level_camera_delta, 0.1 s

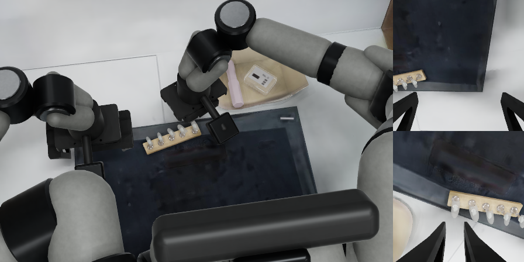R -6 991 513, -1 100 0, -83 -1 -55, 19. L -172 931 417, 1 100 1, -99 1 -15, 89. Camera 1060, 0 90 44, 100 0 0

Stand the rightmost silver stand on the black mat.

R499512496499500499501 L500500500
